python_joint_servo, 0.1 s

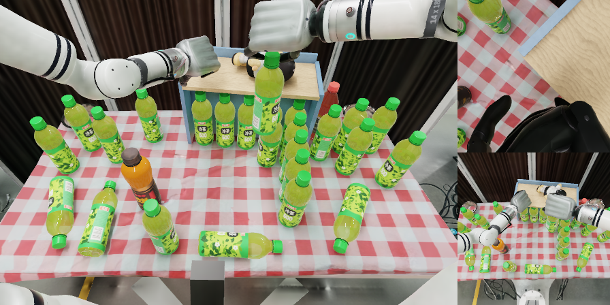R joints 53 -50 61 -85 -18 -32 -109, 487 -78 405, 22 -2 -98, 10 99 0, 29, tips -33 98 110, -52 121 132, -44 85 76, -55 85 59, -71 83 44. L joints -87 -60 -8 -89 20 32 73, 574 104 288, 18 14 -97, 66 -75 1, 46, tips 30 93 118, 50 129 136, 51 84 90, 60 82 69, 72 87 49. Camera -20 -15 704, 64 3 -76, 5 -100 0
right.servo_j([0.926, -0.868, 1.072, -1.479, -0.318, -0.553, -1.906])
right.gripper.move(0.029)
right.move_thumb(-0.033, 0.098, 0.110)
right.move_index(-0.052, 0.121, 0.132)
right.move_middle(-0.044, 0.085, 0.076)
right.move_ring(-0.055, 0.085, 0.059)
right.move_little(-0.071, 0.083, 0.044)
left.servo_j([-1.522, -1.051, -0.141, -1.559, 0.355, 0.553, 1.280])
left.gripper.move(0.046)
left.move_thumb(0.030, 0.093, 0.118)
left.move_index(0.050, 0.129, 0.136)
left.move_middle(0.051, 0.084, 0.090)
left.move_ring(0.060, 0.082, 0.069)
left.move_little(0.072, 0.087, 0.049)

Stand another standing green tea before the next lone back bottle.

right.servo_j([1.007, -1.017, 0.967, -1.501, -0.403, -0.380, -1.919])
right.gripper.move(0.000)
left.servo_j([-1.298, -1.018, -0.268, -1.472, 0.657, 0.403, 1.141])
left.gripper.move(0.052)
left.move_thumb(0.030, 0.093, 0.117)
